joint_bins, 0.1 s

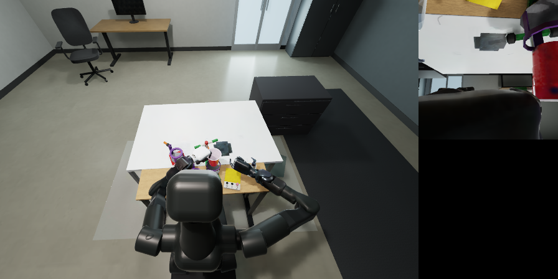R joints -52 -70 60 -17 -92 2 -18, 476 -195 231, 80 16 -57, -18 98 3, 53, tips -55 86 167, -60 155 180, -50 91 113, -69 94 108, -86 95 101. L joints -56 19 -26 -16 47 14 -54, 478 -22 239, 21 -23 -95, 64 -70 31, 5, tips -4 123 149, -3 155 158, 16 107 102, 27 112 103, 43 113 105. Camera -95 -35 1141, 63 1 -78, 2 -100 0

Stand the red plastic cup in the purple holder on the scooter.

128 128 128 128 128 128 128 177 128 128 128 128 128 128 128 128 128 128 128 128 128 128 128 132 128 127 129 129 125 133 5 128 128 128 128 128 128 128 128 128 128 128 128 128 128 128
